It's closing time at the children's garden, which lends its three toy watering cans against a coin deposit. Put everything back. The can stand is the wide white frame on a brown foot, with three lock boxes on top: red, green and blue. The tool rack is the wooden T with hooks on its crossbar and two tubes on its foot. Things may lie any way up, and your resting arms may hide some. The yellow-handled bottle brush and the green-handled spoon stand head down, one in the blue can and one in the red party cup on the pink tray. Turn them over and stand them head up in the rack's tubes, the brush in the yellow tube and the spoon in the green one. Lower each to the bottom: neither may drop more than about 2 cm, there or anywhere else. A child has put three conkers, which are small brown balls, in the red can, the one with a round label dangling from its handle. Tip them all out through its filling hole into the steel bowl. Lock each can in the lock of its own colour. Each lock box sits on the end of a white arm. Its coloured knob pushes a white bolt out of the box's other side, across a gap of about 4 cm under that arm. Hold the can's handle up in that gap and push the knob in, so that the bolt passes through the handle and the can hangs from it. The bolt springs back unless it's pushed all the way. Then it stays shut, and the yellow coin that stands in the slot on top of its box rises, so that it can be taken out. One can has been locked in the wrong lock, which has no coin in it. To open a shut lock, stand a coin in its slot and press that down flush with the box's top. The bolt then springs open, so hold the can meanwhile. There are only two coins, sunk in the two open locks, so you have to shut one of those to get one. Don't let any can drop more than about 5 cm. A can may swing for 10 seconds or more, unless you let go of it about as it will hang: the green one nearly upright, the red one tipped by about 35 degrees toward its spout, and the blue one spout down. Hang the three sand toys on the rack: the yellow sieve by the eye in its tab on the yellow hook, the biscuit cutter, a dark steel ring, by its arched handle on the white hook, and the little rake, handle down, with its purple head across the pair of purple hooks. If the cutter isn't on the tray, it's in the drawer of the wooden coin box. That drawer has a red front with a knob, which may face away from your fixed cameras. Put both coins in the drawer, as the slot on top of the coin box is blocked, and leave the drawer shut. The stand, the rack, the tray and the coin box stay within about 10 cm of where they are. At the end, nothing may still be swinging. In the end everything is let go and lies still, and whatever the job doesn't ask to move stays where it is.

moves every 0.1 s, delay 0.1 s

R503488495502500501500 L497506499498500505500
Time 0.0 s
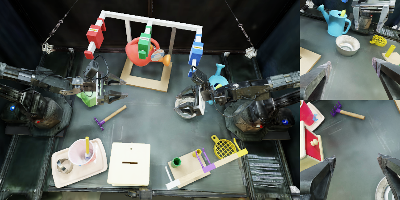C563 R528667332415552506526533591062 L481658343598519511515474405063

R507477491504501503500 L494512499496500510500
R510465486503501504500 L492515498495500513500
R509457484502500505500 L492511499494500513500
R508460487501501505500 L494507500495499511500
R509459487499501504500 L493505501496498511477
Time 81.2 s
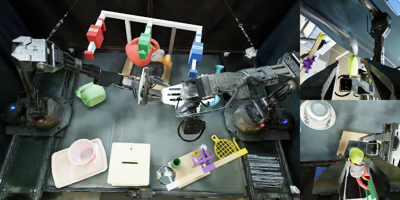C563 R526642324489593534401491492020 L523653336593483467512429569037

L508494495
L508496497
L509497497
L509496497
L507497498
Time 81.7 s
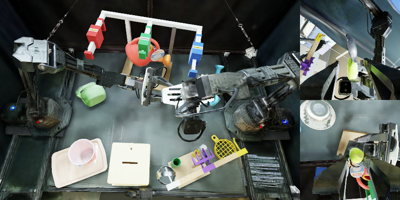C563 R526642324489593534401491492020 L526651334593483466512429569037

L504497499
L502497499
L501497500
L501497499
L501497500500500500463
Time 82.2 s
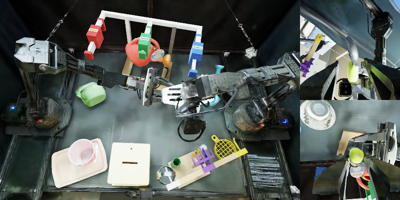C563 R526642324489593534401491492020 L527651334593483466512429569037

L501497499500500500463
L500498499500500500476
L500498500500500500487
L500498500500500500487
L500499499500500500487
L500498499
hold
L500498499
L499498500
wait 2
L500498500
hold
R500500500500500500516
R499500501500500500516
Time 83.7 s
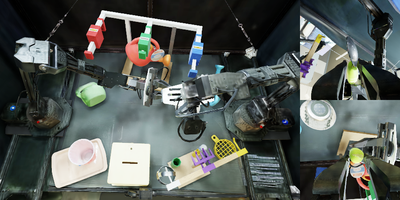C563 R527642324489594534401491492021 L527651334593483467512429569014

R500500500500500500513 L500498500
L499498501
L499498501
hold
hold
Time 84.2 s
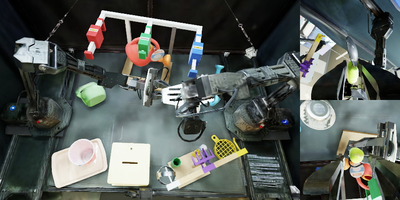C563 R526642324489593534401491492034 L527651333593483466512429569014

R501490497
R502481493
R502471490
R502469487
R509468488500499499500 L500501497503502498490
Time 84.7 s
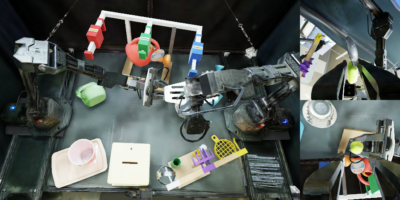C563 R528635322489593534401491493034 L527651333593483466512429569014

R517469489 L499502494507504495490
R528480495 L499503490512506492490
R536490500 L501504489515507491490
R528497502 L502508494511504494490
R525501503 L502510493512505493490
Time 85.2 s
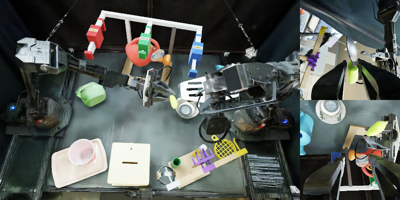C563 R536626320489594534401492491034 L526649329588479458509420559014

R526504503 L501511490514507491490
R524503503 L501512488517508489490
R519503502 L501511488517508489490
R510504501 L500512488517508489490
R504503500 L500511488517508488490
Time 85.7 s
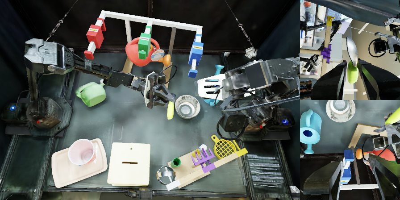C563 R548625322489594533401491491034 L525650323578477442500407537014

R501503499 L500511488517508488490
R499503498 L500512487517509488490
R499503498 L500513488517508488490
R499503499 L500512489516508487490
R499503499 L501511488516508487490
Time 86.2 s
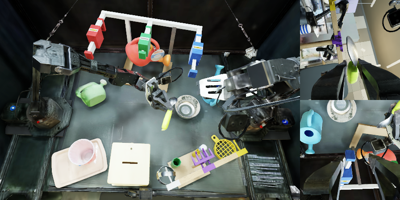C563 R548625322489594534401491491034 L523652316565479427484402513014

R499503499 L501513487516509487490
R499502499 L501512486517509487490
L501513485517509488490
L501513483516509488490
L500513482516510487490
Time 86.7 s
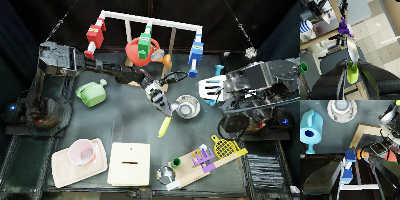C563 R548626321490594534401492491034 L522655311553487416466406494014

L501513483516510487490
L502512483516510487490
L503512484516509487490
L503512483516509486490
L504512483516509486490
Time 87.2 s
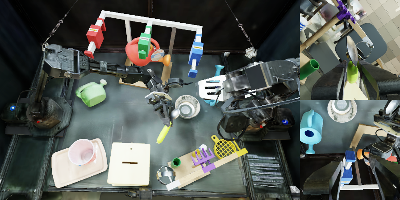C563 R548626321490594534401492491034 L522657304538499407446419478014

L504513482516510487490
L505512483516510487490
L506511482516509486490
L507511482516509486490
L507511481516509486490
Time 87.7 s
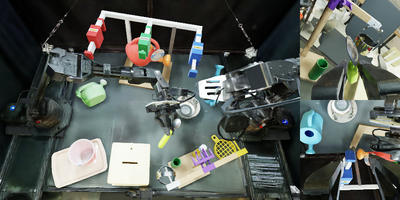C563 R548626321490594534401492491034 L522661296524518405425441470014

L508510481516508486490
L510511481516508485490
L512510480516508485490
L512510479515508485490
L514509479514507484490
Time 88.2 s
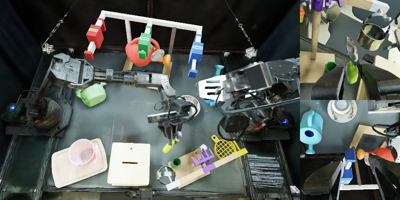C563 R548626321490594534401492491034 L524663288517536408410468470014

L514508480512505485490
L511507485508503490490
L511506488506502492490
L511506490505501492490
L511505491504501493490
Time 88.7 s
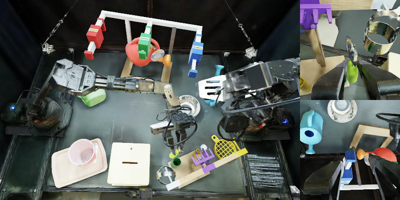C563 R548626321490594534401492491034 L528664281518547413404489474014

L509504492503501494490
L509504492502501495490
L509505492502500495490
L508505493502500496490
L508505493502500496490
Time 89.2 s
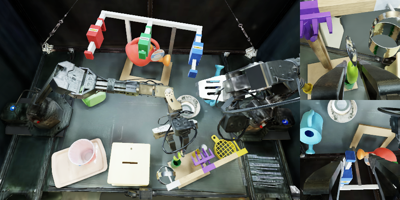C563 R548626321490594534401492491034 L530664278520549415403498476014

L508504494501500496490
L507504496
L505503497
L505503498
L505505498
